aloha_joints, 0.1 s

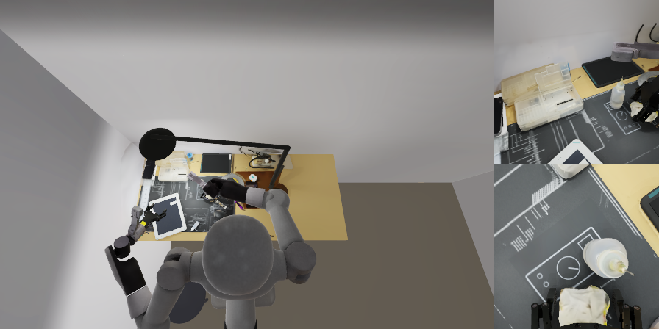R joints 64 -11 -91 -61 103 53 -41, 387 209 30, 21 27 -94, 78 -63 0, 68. L joints 52 25 -58 -119 -24 26 -59, 258 437 173, 75 -29 -59, -38 -93 -2, 69. Camera 79 -25 1312, 35 -2 -94, -2 -100 1
[0.916, 0.438, -1.010, -2.071, -0.416, 0.445, -1.022, 1.00, 1.119, -0.189, -1.590, -1.065, 1.790, 0.919, -0.710, 0.98]

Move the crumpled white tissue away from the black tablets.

[0.915, 0.408, -1.009, -2.132, -0.413, 0.569, -0.947, 1.00, 1.124, -0.176, -1.576, -1.098, 1.812, 0.929, -0.744, 1.00]
